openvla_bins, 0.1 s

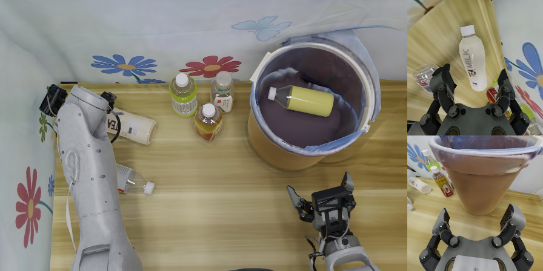R 244 92 1104, -22 -84 49, 97 -23 4, 121. L -249 -50 1243, -3 -4 100, 46 -89 -2, 98. Camera 1283, 0 -24 -97

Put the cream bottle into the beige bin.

128 128 128 128 128 128 255 128 128 128 128 128 128 206
